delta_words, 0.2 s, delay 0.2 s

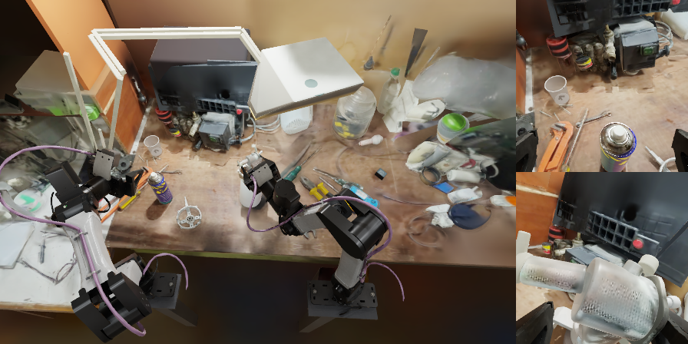R -13 767 538, -53 -5 85, 82 -28 50, 61. L -384 710 478, 33 40 86, 93 2 -36, 89. Camera 986, 1 84 55, 100 -1 0

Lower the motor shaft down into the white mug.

R right 5 down 15 near 3 tipnear 1 tipright 1 close 21 L tipaway 0 open 1
